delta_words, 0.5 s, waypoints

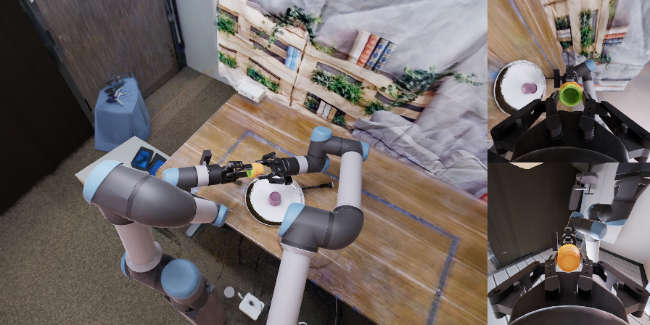R 58 1012 639, -92 -26 -29, 27 10 -96, 46. L 8 994 625, 92 26 28, 28 -96 -3, 49. Camera 1262, 0 83 55, 100 0 0

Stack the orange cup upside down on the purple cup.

R right 37 down 11 away 11 tipaway 2 tipright 7 close 40 L away 1 tipaway 0 close 9
